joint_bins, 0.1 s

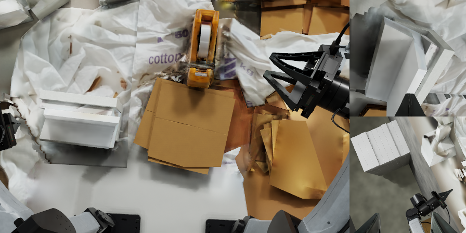R joints -24 99 119 -93 -78 38, 341 -160 433, 45 87 -19, -39 0 -92, 43. L joints 45 95 96 -87 13 -62, 242 377 225, 22 -10 -97, 94 30 18, 0. Camera 148 2 983, 17 1 -98, 5 -100 0

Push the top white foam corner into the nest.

128 128 128 128 128 128 113 129 126 128 127 129 130 0
